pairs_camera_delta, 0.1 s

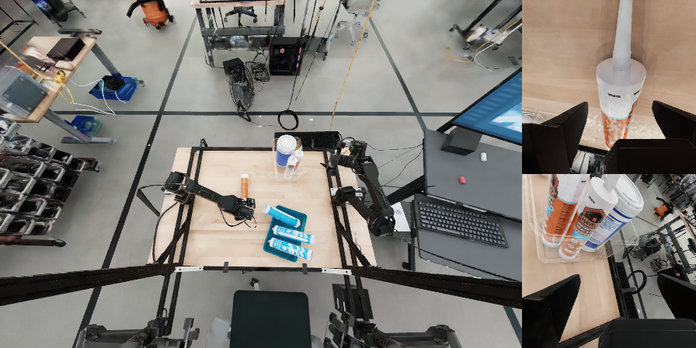R 345 -99 940, -60 -29 75, 21 -96 -20, 79. L -108 164 1006, 17 -1 99, -98 8 17, 68. Camera 1031, -1 -42 -91

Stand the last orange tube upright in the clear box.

R: position x=+0 y=+0 z=-3 rotation rx=+0.5 ry=-0.2 rz=+0.2 grip=+1 | L: position x=+4 y=+4 z=+21 rotation rx=+0.2 ry=+0.0 rz=-0.1 grip=-3
